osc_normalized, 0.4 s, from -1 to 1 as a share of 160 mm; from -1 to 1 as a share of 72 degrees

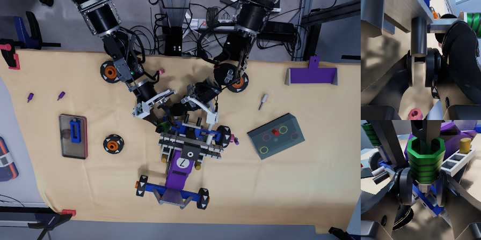R 344 -36 108, 85 53 4, 52 -82 -23, 30. L 311 -12 70, 68 -69 -25, -11 -44 89, 12. Camera 120 12 679, 34 -2 -94, -2 100 -2

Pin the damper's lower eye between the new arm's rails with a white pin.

[0.002, 0.001, 0.003, 0.000, 0.000, 0.000, 1.00, 0.033, -0.003, -0.002, 0.000, 0.000, 0.000, 1.00]
